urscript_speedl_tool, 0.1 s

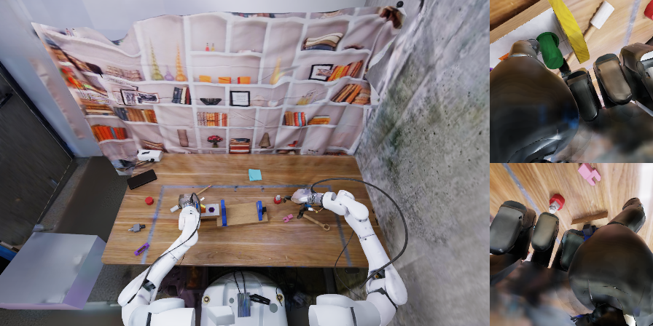R 265 1102 585, -30 94 -18, 52 0 -85, 91, tips 32 -116 241, 30 -226 240, 36 -146 143, 59 -145 137, 72 -151 119. L -251 1193 629, -10 99 0, -48 -5 87, 30, tips -44 153 224, -43 194 222, -21 159 126, 2 160 127, 18 171 111. Camera 1289, 1 78 62, 100 -2 0

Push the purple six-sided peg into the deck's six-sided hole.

speedl(in_tool([0.000, 0.000, 0.000, 0.00, 0.00, 0.00]), a=5) # right
rq_move(6) # right
set_thumb([0.000, 0.000, 0.000]) # right
set_index([0.000, 0.000, 0.000]) # right
set_middle([0.000, 0.000, 0.000]) # right
set_ring([0.000, 0.000, 0.000]) # right
set_little([0.000, 0.000, 0.000]) # right
speedl(in_tool([0.000, 0.000, 0.000, 0.00, 0.00, 0.00]), a=5) # left
rq_move(165) # left
set_thumb([0.000, 0.000, 0.000]) # left
set_index([0.000, 0.000, 0.000]) # left
set_middle([0.000, 0.000, 0.000]) # left
set_ring([0.000, 0.000, 0.000]) # left
set_little([0.000, 0.000, 0.000]) # left
